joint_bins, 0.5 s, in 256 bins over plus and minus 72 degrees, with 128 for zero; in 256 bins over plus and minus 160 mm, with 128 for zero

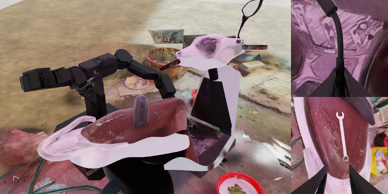R joints -143 60 116 -80 -100 66 73, 533 -338 984, 46 24 -86, 89 -11 45, 39. L joints 58 -31 -88 50 95 28 -29, 708 330 401, 45 9 -89, 19 -98 0, 14. Torso joints 229. Base. Camera 1513 -923 1757, -59 58 -56, 70 71 0

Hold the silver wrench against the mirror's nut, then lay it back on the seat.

128 128 128 128 128 128 128 101 124 142 129 95 129 114 130 0 128 128 128 128
